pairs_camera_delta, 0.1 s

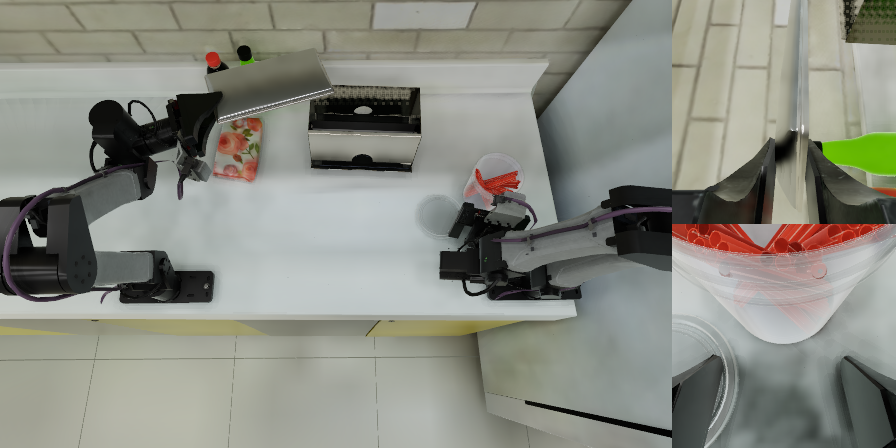R 331 -15 910, 19 -72 67, 98 21 -4, 86. L -229 -236 772, 94 -32 10, 3 35 94, 19. Camera 878, -1 -33 -94

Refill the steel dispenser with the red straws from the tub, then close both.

R: position x=+4 y=-4 z=-2 rotation rx=+1.8 ry=+2.1 rz=-1.8 grip=+1 | L: position x=+0 y=+0 z=+0 grip=-19
